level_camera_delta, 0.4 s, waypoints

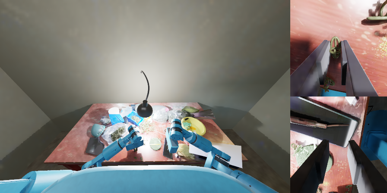R 182 696 318, 1 100 1, 1 1 -100, 24. L -93 785 341, 1 100 0, 95 -1 31, 13. Base. Camera 798, -1 55 83, 100 1 0

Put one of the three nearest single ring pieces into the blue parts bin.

R500500500500500500501 L501478502506508499493
